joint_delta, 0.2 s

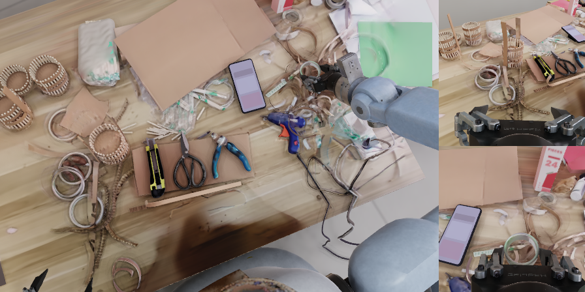R joints -16 9 -55 93 90 -7 13, 488 -478 110, 65 0 -76, 1 -100 1, 55. L joints 119 -46 -59 -123 -28 15 32, 295 282 185, 60 -48 -64, -62 -78 1, 103. Camera 106 4 1322, 25 -13 -96, -47 -88 0

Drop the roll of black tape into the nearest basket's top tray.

R497514505539498496539485 L500500500500500500500501
